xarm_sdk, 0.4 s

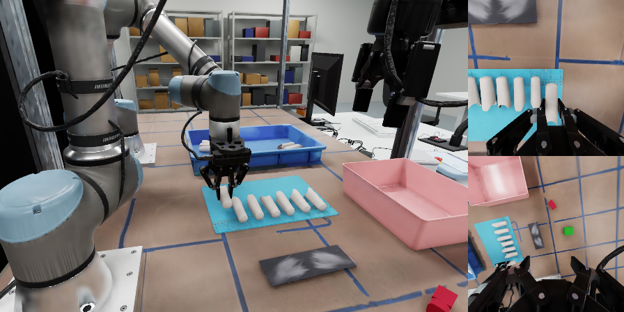R 496 -461 350, -7 1 -100, -21 -98 0, 87. L 331 -151 69, -1 2 -100, -100 -4 1, 28. Camera 213 -791 448, 20 90 -37, 98 -22 1
right.set_servo_cartesian([495.6, -461.2, 350.0, 180.0, 4.1, -11.9])
right.set_gripper_position(846)
left.set_servo_cartesian([330.9, -150.5, 69.1, 179.6, 1.1, -88.0])
left.set_gripper_position(272)

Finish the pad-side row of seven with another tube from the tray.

right.set_servo_cartesian([495.7, -461.0, 350.1, 180.0, 4.1, -11.9])
left.set_servo_cartesian([326.3, -157.9, 65.4, 179.6, 1.1, -87.8])
left.set_gripper_position(3)
